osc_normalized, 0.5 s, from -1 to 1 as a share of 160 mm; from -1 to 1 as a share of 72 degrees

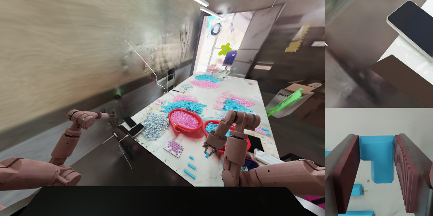R 358 -296 103, 0 0 -100, -60 -80 0, 25. L 628 446 180, 73 2 -69, 2 -100 0, 81. Base. Camera 57 2 704, 80 1 -61, 0 -100 0

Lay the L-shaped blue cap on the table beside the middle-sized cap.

[-0.124, 0.137, -0.444, 0.001, -0.001, 0.011, 0.51, 0.000, 0.000, 0.000, 0.000, 0.000, 0.000, -0.99, 0.000, 0.000, 0.000]
